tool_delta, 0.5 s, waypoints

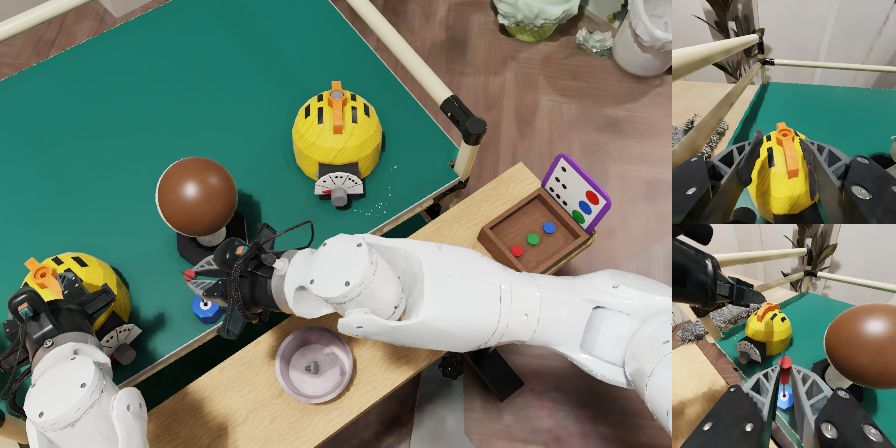R -185 820 319, -81 54 24, 28 0 96, 15. L -371 818 296, -49 52 70, 80 -5 59, 44. Camera 964, 0 90 43, 100 0 0

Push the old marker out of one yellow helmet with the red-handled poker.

R494501502500500499485 L501500500500500500501
